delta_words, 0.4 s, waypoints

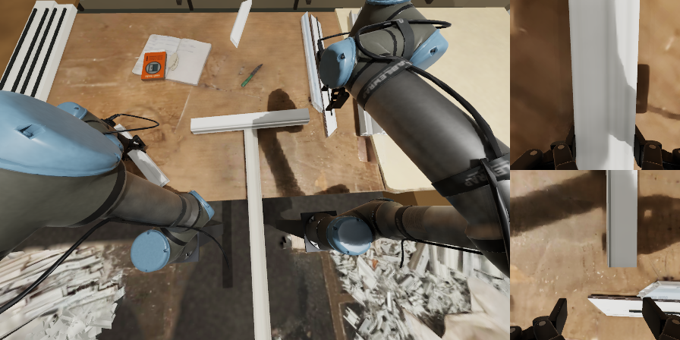R 278 506 421, -1 100 0, -6 0 100, 82. L -522 737 285, 0 100 0, 73 0 69, 57. Camera 737, 3 96 28, 100 -3 0

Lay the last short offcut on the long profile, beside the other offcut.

R right 0 open 1 L right 8 up 119 away 1 ccw 1 close 41
